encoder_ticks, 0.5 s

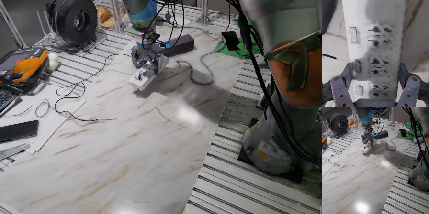R joints -3 40 -13 -90 11 52 75, 551 -123 61, 0 0 -100, -100 8 0, 71. Camera 84 569 750, 35 -57 -74, -88 -47 -5
2014,2505,1895,1028,2176,2637,2905,71

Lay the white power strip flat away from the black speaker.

2087,2580,1914,1151,2168,2679,2959,49
